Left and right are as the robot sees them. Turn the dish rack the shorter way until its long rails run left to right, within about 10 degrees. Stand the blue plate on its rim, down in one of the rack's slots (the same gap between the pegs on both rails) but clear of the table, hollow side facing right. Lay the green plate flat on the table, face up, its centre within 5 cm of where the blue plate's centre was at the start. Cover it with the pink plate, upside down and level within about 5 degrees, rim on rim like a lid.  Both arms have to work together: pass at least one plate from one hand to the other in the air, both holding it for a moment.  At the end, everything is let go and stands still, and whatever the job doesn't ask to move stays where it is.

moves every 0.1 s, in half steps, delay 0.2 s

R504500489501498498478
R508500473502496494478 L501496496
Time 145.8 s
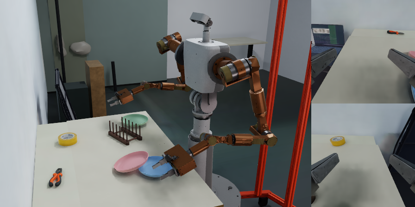C520 R420692775411533468466500594084e560679834 L503695556414537466463499593084e643680613

R515500452506492489492 L501496496
R522498434509490486500
R517496449505492491500
R517496449503492491500
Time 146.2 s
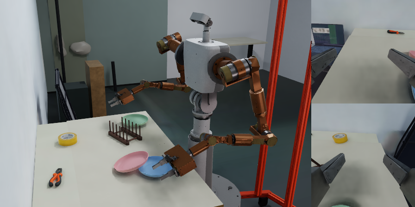C520 R422692769414539467463498593063e559680831 L503695556414538466463499593084e643680613

R522500435507490486500
R522496429509490486500
R515498454505494493500
R515498454503492492500
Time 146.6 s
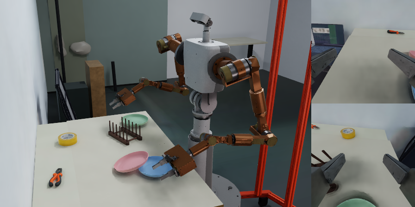C520 R426692757420548464457497590062e554684823 L503695556414538466463499593084e643680613

R520502439507490488500
R522496427507488486500
R515498454505492491500e456514486
R514500456505494491500e452512491
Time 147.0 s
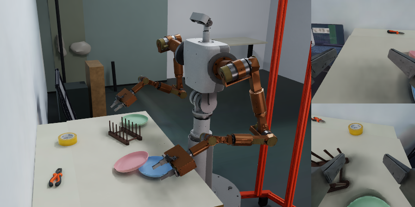C520 R430692747427556461451497587062e549688815 L503695556414537466463499593084e643680613

R522504440509490488500
R522500427507488488500
R513500454503492491500
R515502454505494491500e449508483
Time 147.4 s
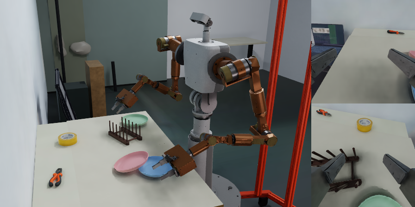C520 R434692737433562460447497585062e541690810 L503695556414537466463499593084e643680613

R522506440509492488500e435508474
R522504435509488488500
R512502455505492493500
R509502463503494492500
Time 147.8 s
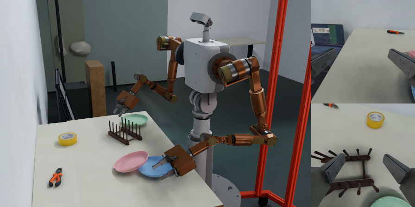C520 R438693724442571459441498581062e530692802 L503695556414537466463499593084e643680613

R514504462505494491500e449500488
R513500464504494495500e444500496
R508502473503494497500
R506502477502496494500
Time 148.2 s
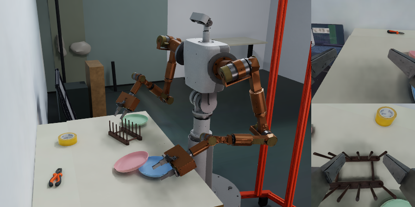C520 R442694716449575458437500578062e523692796 L503695556414537466463499593084e643680613

R507502481
R504498489e469498508
R503500491503498499500e464498512
R501502492
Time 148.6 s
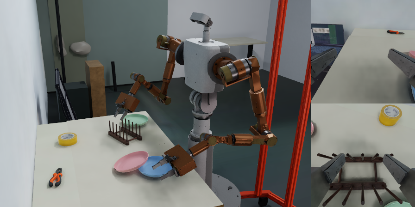C520 R443694712451577458435500576062e518692794 L503695556414537466463499593084e643680613

R503500486501498498500
R505500487501498496500
R505500487e473498499
R503500491e472498507
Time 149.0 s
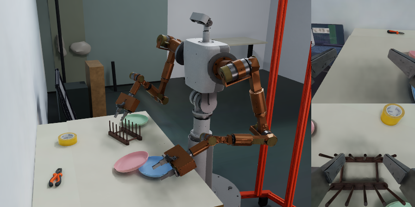C520 R443695711453578459435500576062e513692795 L503695556414537466463499593084e643680613

hold
hold
hold
hold
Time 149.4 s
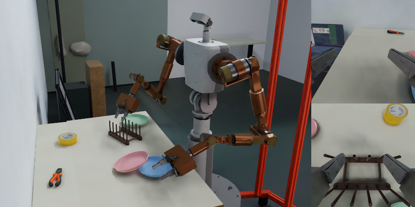C520 R444695709454578459434501575062e510691795 L503695556414537466463499593084e643680613

R495516492
R488530485
R490542486
R493544491
R496540494e498500518
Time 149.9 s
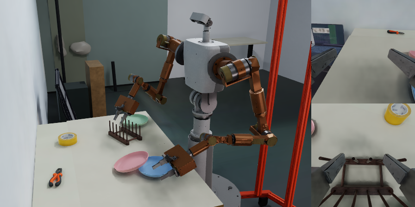C520 R442699707454578459434501575062e510691796 L503695556414537466463499593084e643680613

R495532496e494500515
R497524497
R499520497
R500516500
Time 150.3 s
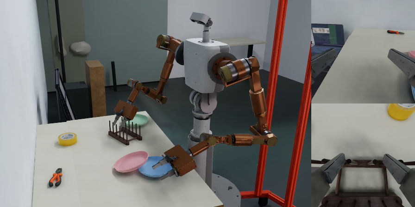C520 R441706706453578459434500575062e511692799 L503695556414537466463499593084e643680613

R500514500
R500512500
R500510500
R502512501
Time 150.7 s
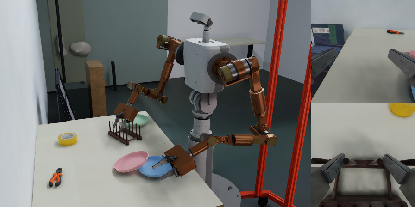C520 R441709706454578459434501575062e512692800 L503695556414537466463499593084e643680613

R500512500
R500508500e491500507
Re490498505
hold
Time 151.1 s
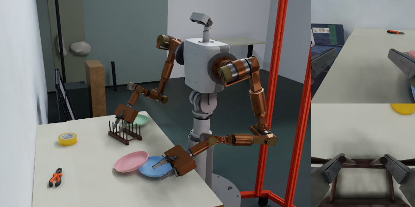C520 R441712706454579459434501575062e513692801 L503695556414537466463499593084e643680613

hold
hold
R500500500500500500475
R500500500500500500475
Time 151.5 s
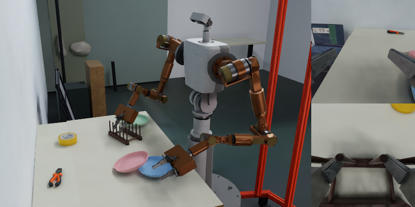C520 R441712706454579459434500576062e512692802 L503695556414537466463499593084e643680613

R500500500500500500492
R500500500500500500493
R500500500500500500493
R500500500500500500493
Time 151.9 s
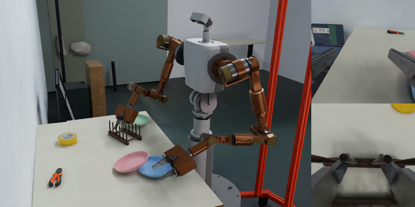C520 R441712706454579459434501575045e512692801 L503695556414537466463499593084e643680613

R499498502500506500490
R499500504500510500490
R495500507500516500490
R493500508500522500504
R495500509500524500500
R495500507500524500490
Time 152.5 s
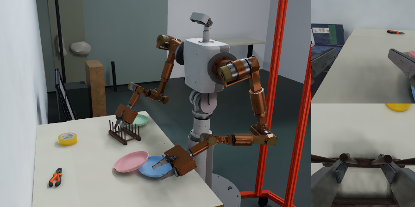C520 R440712707450579464442500581045e514692799 L503695556414537466463499593084e643680613

R497500509500524500490e496500482
R497500509500524500504e488498487
R495498507500520500500
R498500506501514498490
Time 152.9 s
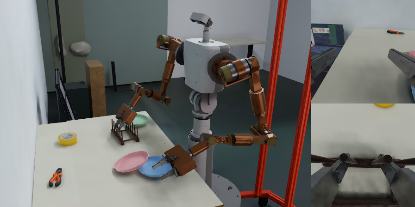C520 R439712709444578474458500591045e517692794 L503695556414537466463499593084e643680613

R499500502500506500490
R500500500500502500504e487500506
Re485500505
R498500499500500500490
